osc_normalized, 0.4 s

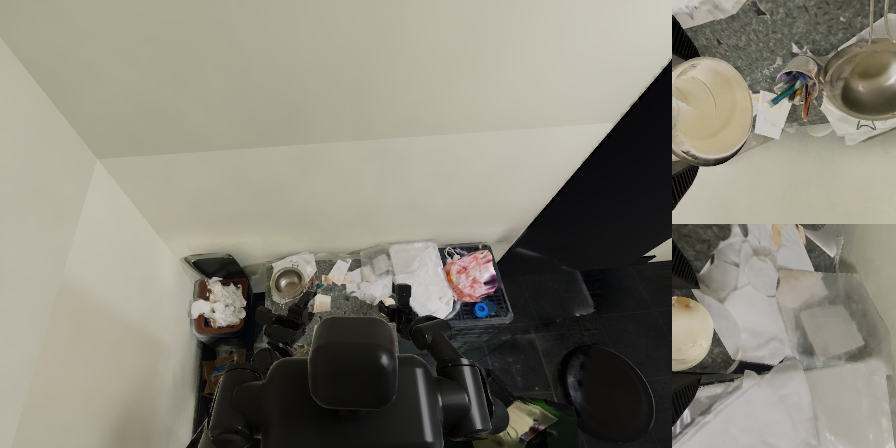R 426 -203 58, 61 13 -78, 6 -99 -12, 67. L 383 97 207, 66 -40 -64, 65 -13 75, 69. Camera -82 38 1495, 52 -2 -85, -3 -100 1

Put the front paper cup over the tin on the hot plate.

[-0.028, 0.095, 0.232, 0.451, 0.029, -0.039, -0.53, 0.000, 0.000, 0.000, 0.000, 0.000, 0.000, -0.32]
